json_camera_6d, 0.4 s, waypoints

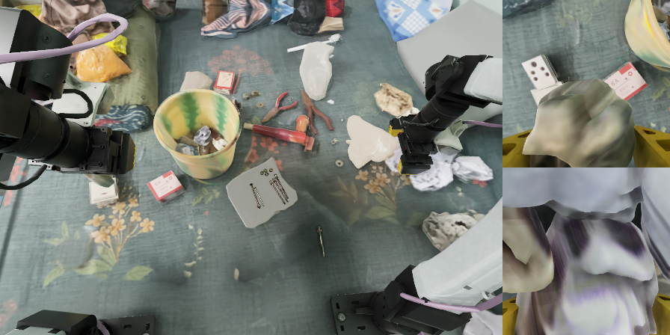R 360 -33 628, 0 46 89, -3 89 -46, 74. L -239 -16 414, -7 14 99, 100 4 6, 58. Camera 552, 6 -45 -89
{"right": {"position": [0.360, -0.033, 0.628], "rotation": [1.000, 0.027, -0.013, -0.030, 0.886, -0.463], "gripper": 0.074}, "left": {"position": [-0.239, -0.016, 0.414], "rotation": [0.031, -0.989, 0.142, 0.997, 0.040, 0.062], "gripper": 0.058}}

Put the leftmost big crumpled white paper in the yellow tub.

{"right": {"position": [0.360, -0.046, 0.603], "rotation": [0.999, 0.026, -0.023, -0.033, 0.886, -0.463], "gripper": 0.050}, "left": {"position": [-0.200, -0.038, 0.425], "rotation": [0.389, -0.915, 0.110, 0.916, 0.371, -0.153], "gripper": 0.032}}
